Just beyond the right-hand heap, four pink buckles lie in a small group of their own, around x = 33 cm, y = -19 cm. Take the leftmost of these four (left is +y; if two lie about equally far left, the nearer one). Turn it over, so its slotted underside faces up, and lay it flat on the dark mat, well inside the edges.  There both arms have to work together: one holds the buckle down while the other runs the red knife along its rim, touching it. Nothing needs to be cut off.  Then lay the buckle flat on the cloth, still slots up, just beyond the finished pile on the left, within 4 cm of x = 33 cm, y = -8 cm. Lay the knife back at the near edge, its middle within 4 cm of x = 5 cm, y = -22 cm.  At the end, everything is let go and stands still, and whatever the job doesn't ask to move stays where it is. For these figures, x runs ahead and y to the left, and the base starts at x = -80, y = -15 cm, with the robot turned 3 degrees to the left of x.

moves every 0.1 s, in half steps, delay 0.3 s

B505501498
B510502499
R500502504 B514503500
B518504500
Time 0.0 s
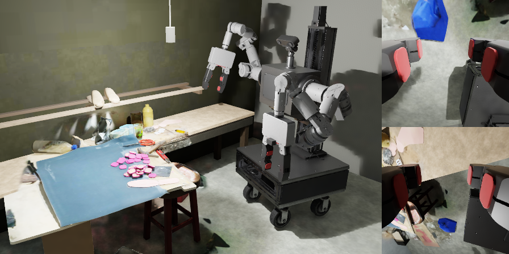C520 R539644838473596489588530536106e615559897 L601694612501600501463500593106e643630589 E500537

B519504500
B520504500
B520505500
B520505500
B520505500
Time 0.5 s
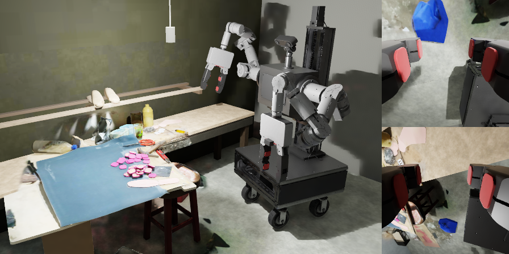C520 R536644836473596489588530536106e612558895 L598694610501600501463500593106e639630587 E500537

B520505500
B520505500
B520505500
B520505500
B520505500
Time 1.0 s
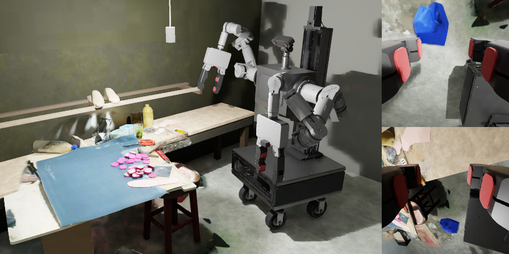C520 R531644833473596489588530536106e606559892 L593694606501600501463500593106e634630583 E500537

B520505500
B520505500
B520505500
B520505500
B520504500
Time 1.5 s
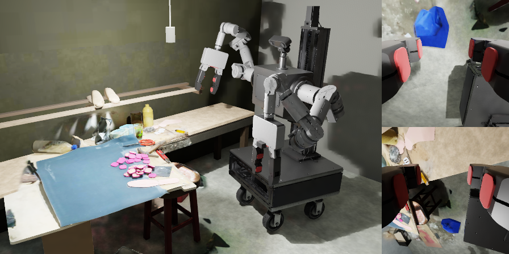C520 R526644830473596489588530536106e602559889 L588694603501600501463500593106e629630580 E500537

B520504500
B520504500
B520505500
B520505500
B520505500
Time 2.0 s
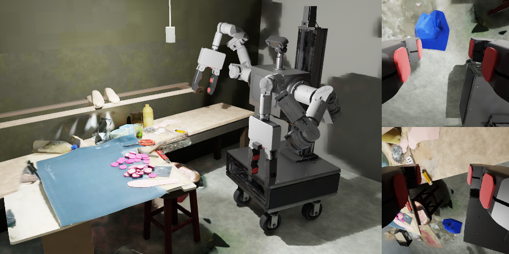C520 R520644826473596489588530536106e596559885 L582694600501600501463500593106e624630577 E500537

B520505500
B520505500
B520505500
B520505500
B520505500
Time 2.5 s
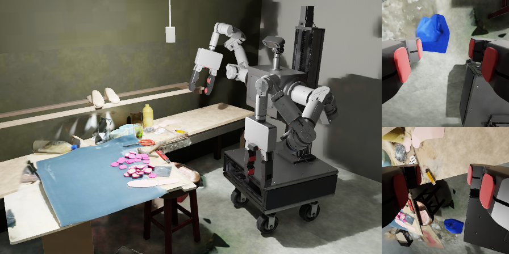C520 R515644823473596489588530536106e591559882 L577694596501600501463500593106e618630573 E500537

B519505500
B519505500
B519505500
B520505500
B520505500
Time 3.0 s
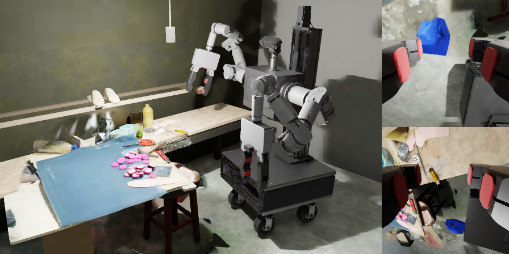C520 R510644819473596489588530536106e586559878 L572694593501600501463500593106e613630570 E500537

B520505500
B520505500
B520505500
B520505500
B520505500
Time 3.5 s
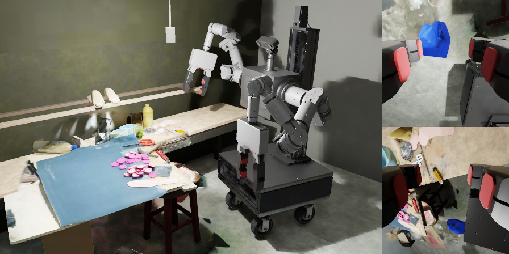C520 R505644816473596489588530536106e581559875 L567694590501600501463500593106e608630567 E500537

B520505500
B520504500
B520504500
B520504500
B520505500
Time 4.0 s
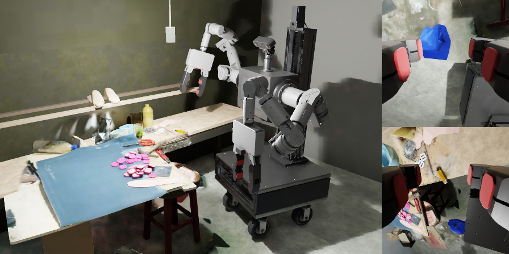C520 R500644813473596489588530536106e576559871 L562694586501600501463500593106e603630563 E500537

B520505500
B520505500
B520505500
B520505500
B520505500
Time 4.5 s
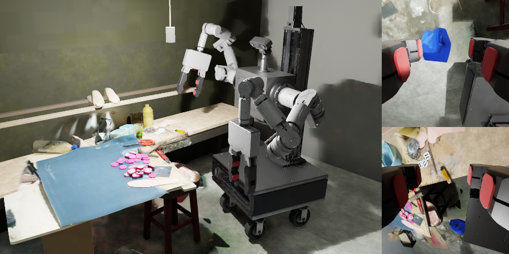C520 R495644809473596489588530536106e570559868 L557694583501600501463500593106e598630560 E500537

B520505500
B520505500
B520505500
B520505500
B520505500
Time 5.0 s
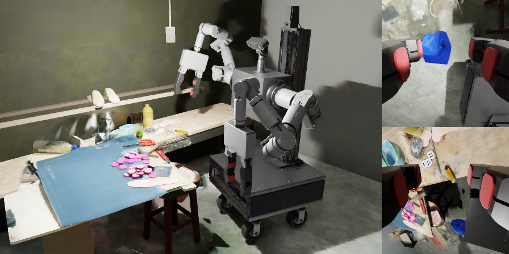C520 R490644806473596489588530536106e565559865 L551694580501600501463500593106e593630556 E500537

B520505500
B520505499
B519505500
B519505500
B519505500
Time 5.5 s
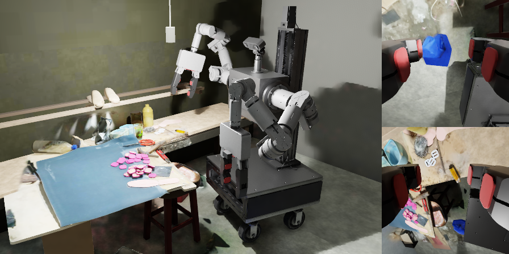C520 R485644803473596489588530536106e561559862 L547694576501600501463500593106e588630553 E500537

B520505500
B520505500
B520505500
B520504500
B520504500
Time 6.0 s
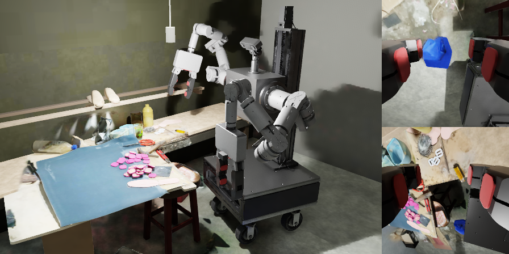C520 R479644799473596489588530536106e555559858 L541694573501600501463500593106e583630550 E500537

B520504500
B520505500
B520505500
B520505500
B520505500
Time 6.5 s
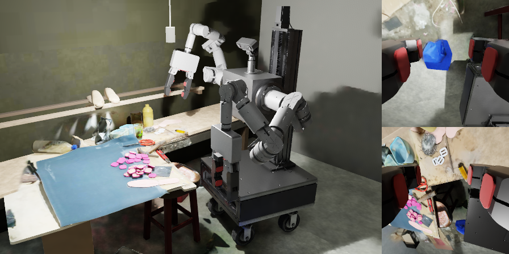C520 R474644796473596489588530536106e550559855 L536694570501600501463500593106e577630546 E500537

B520505500
B520505500
B520505500
B520505500
B520505500
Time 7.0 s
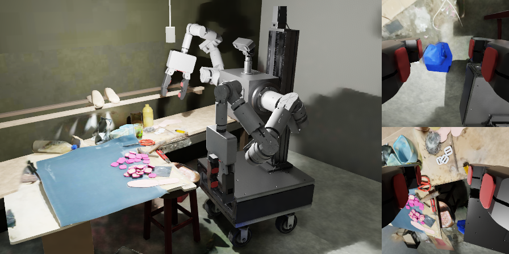C520 R469644792473596489588530536106e545559851 L531694566501600501463500593106e572630543 E500537

B520505500
B520505500
B520505500
B520505500
B520505500
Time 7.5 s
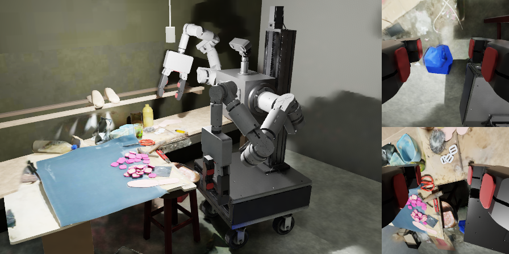C520 R464644789473596489588530536106e540559848 L526694563501600501463500593106e567630540 E500537

B520505500
B515504500
B510503500
B505502500
hold
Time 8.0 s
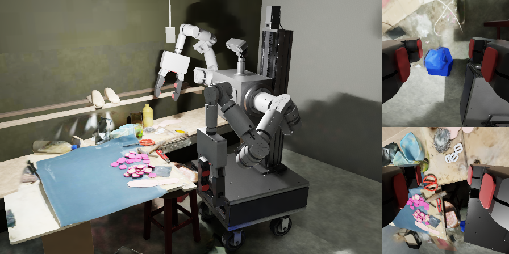C520 R459644786473596489588530536106e535558845 L521694559501600501463500593106e562630536 E500537

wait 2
R498504488 L489500506500502504500
R497506477499500502500 L480500511501504507500
R494508472498500504500 L477498514501504509500e516478483
R494508472498498504500 L477498514501504509500e520470478
R494506472 L475498513501504509500
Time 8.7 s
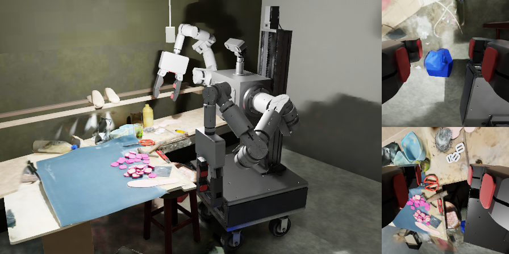C520 R457644784473596489588530536106e533558843 L518694559500600501464499593106e561630535 E500537

R495506474498500504500 L477498514501504509500
R495508474 L476498516501506509500
R498506480498498504500 L480500511500504506500e508486492
R496506479 L481500509500504506500e510484491
R495508474498500504500e512486481 L478498512501504507500
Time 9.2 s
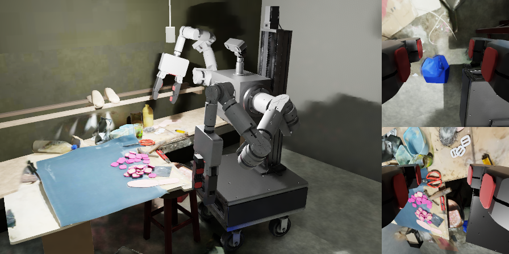C520 R456646777470595488587532537106e533556841 L512693563492600502468496595106e563627533 E500537

R494508472e514484478 L477498514501504509500
R495508474499500502500 L477498514501504509500
R495508474498498504500 L475498513501504509500
R496508472 L475498513501504509500
R494506472498500504500 L476498516501504509500
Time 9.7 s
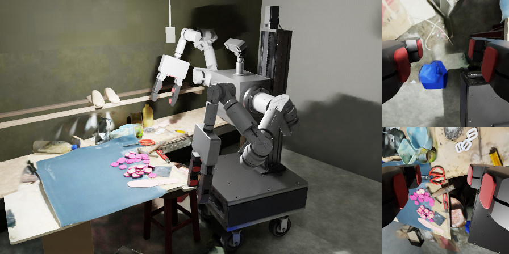C520 R455648770467593486586536537106e535553837 L506692567485599503472493596106e564626532 E500537

R496506479 L482500512500504506500
R497506481e513488479 L480500511500504506500
R497508477499498502500e514486476 L478498512501504507500
R496508472498498504500 L477498514501504509500
R494508472 L477498514501504509500
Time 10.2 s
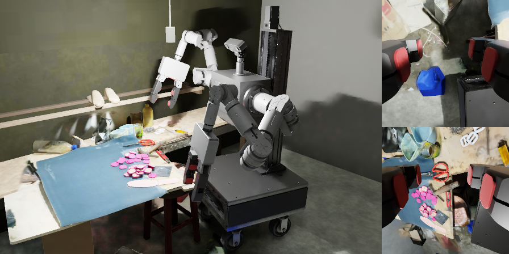C520 R454650764465592485585538537106e535550834 L501692570478598503476491597106e564628532 E500537

R494508474498500504500 L477498514501506509500e521468481
R495508474 L475498513501506509500e539434468
R496510472498498504500e513478475 L477502514501504509500
R496506479e514472476 L482498508501502507500
R495506481e509472478 L482498508501502507500e538420486
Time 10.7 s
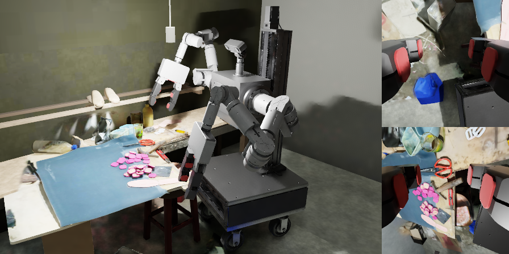C520 R453652757463591484584540537106e537548828 L494691574471596506482489598106e567624530 E500537

R495504476498500504500 L478494512499504508500e532422491
R496506472 L473492513500504511500
R496508472498500504500 L473494513501504509500
R495508474 L475496513501504509500
R495506474498498504500 L477496514501506509500
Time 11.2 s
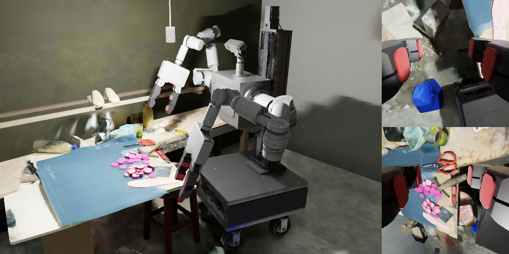C520 R452653751461590482582543538106e539545823 L490692577466594507486487598106e576605525 E500537

R495506474e512546481 L477496514500506511500
R496510479e513538479 L482502512499502508500e490546504
R498512480499500502500e507540483 L482504512499502508500e488548504
R497512477 L479504513501504509500e492548503
R495512474498500504500 L479502515501504509500e500526500
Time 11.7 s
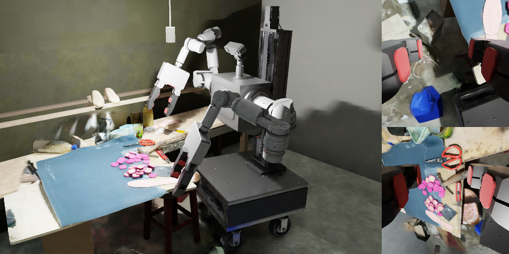C520 R450655743458589480581546537106e540547817 L483691580459591509491486599106e577608525 E500537

R495512474 L478502517501504509500
R494510474498498504500 L477502514500506511500e492538503
R494514474 L475504513500506511500e500526500
R496512472499500502500 L477502514501504509500
R498508480 L482498512501502507500
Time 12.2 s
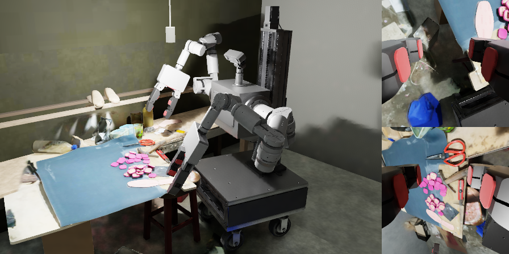C520 R449657737456587479579549537106e541555813 L477690584453588511496485599106e574619526 E500537

R495508481498498504500e490532498 L482502512501502509500e490538504
R492510477e488532497 L479502515500504511500e490538504
R491512475e489540489 L477504514500504511500e487550505
R491514475499500502500 L477504514500504511500
R494514474 L477504514501504509500
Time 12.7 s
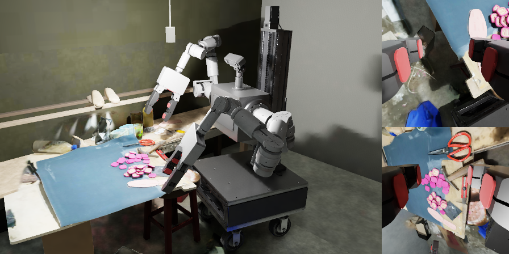C520 R448659731454586477578551537106e540559810 L472690588448584514500484599106e573624527 E500537

R493512475498500504500 L476502516500504511500
R491512475e490532492 L476502516500504511500e490538504
R495510481e487522495 L482504512499504508500
R492512482499498502500 L482504512500504506500
R491512479 L477504514501504509500
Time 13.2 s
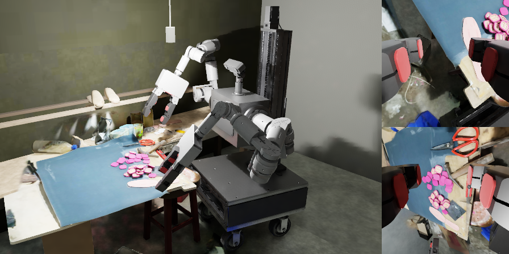C520 R446661724453585477577553537106e538564805 L466690591442579517506483598106e571632527 E500537

R490512476498500504500 L476504516501504509500
R490514476 L477506514501504509500
R490512476e489510485 L476504516501504509500
R488512476499500502500e488510487 L475504513500504511500e503514499
R491516475498498504500 L477506514501504509500
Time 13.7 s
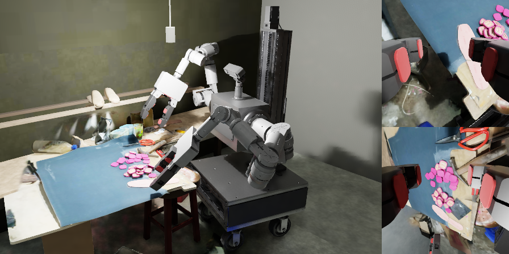C520 R443663718451583475575555537106e536569802 L460690596437575520511483598106e570638528 E500537

R492510482 L481502514501504507500
R491508481 L481504509499502508500
R489512478e492512484 L479506513499504508500e500514500
R488516476499500502500 L478508517501504509500e508502497
R488514478 L476504516501504509500
